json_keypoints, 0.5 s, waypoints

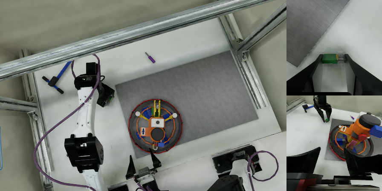R 148 106 83, 99 7 -14, 8 -99 12, 85. L 435 186 22, 1 0 -100, -65 76 -1, 41. Camera 233 70 956, 18 -5 -98, -28 -96 0
{"right": {"points": [29.9, 97.6, 99.6, 144.1, 157.7, 77.1, 152.8, 53.4, 89.2]}, "left": {"points": [433.4, 185.8, 141.6, 414.5, 208.8, 21.4, 454.6, 162.2, 21.9]}}

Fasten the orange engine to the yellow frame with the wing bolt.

{"right": {"points": [29.9, 97.7, 99.7, 144.1, 158.1, 77.2, 152.8, 53.2, 89.4]}, "left": {"points": [436.2, 185.1, 138.5, 430.5, 192.5, 18.4, 443.5, 177.4, 18.5]}}
